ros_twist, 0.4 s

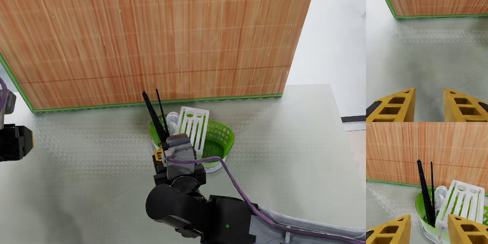R 250 39 268, 92 22 -33, 22 -97 -2, 34. L 276 358 311, 48 1 -88, 0 -100 -1, 25. Camera 32 22 849, 44 -2 -90, -5 -100 -1

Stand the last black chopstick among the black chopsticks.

right_twist: {linear: {x: -0.014, y: -0.004, z: 0.009}, angular: {x: -0.01, y: 0.05, z: 0.01}}
right_gripper: {position: 0.034}
left_twist: {linear: {x: 0.000, y: 0.000, z: 0.000}, angular: {x: 0.00, y: 0.00, z: 0.00}}
left_gripper: {position: 0.026}
